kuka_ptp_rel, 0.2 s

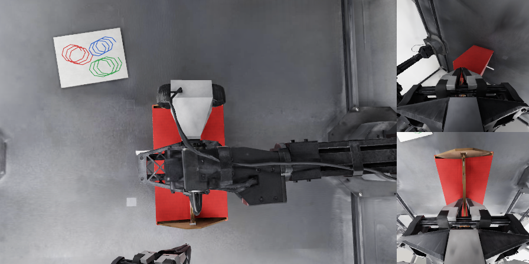R joints 3 14 -15 -1 92 92, -17 -40 221, -1 -1 -100, 2 -100 1, 6. L joints -31 14 -11 36 67 44, -158 -27 243, 29 -57 -77, -3 80 -60, 0. Camera 1 -9 867, 6 -7 -100, -2 -100 7

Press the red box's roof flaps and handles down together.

R: PTP_REL {A1 0.05, A2 0.22, A3 0.02, A4 0.07, A5 0.01, A6 -0.11}
R: GRIP(0.0)
L: PTP_REL {A1 0.42, A2 -0.75, A3 1.55, A4 0.05, A5 -0.94, A6 -0.24}
